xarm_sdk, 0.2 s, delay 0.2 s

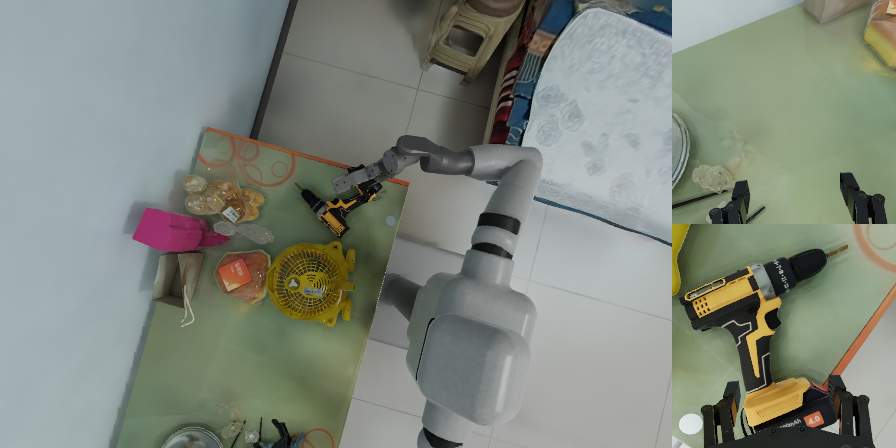R 316 -304 157, 37 26 -89, 63 -78 3, 72. L 368 433 194, 76 -29 -57, -38 -92 -4, 72. Camera 315 -116 1396, 2 -6 -100, -96 -27 0
right.set_servo_cartesian([315.7, -303.8, 157.0, 177.8, -26.5, 39.9])
right.set_gripper_position(850)
left.set_servo_cartesian([367.5, 432.9, 194.2, -176.1, -54.8, -25.8])
left.set_gripper_position(850)

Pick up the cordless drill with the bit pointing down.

right.set_servo_cartesian([294.0, -295.5, 128.0, 178.7, -21.6, 43.2])
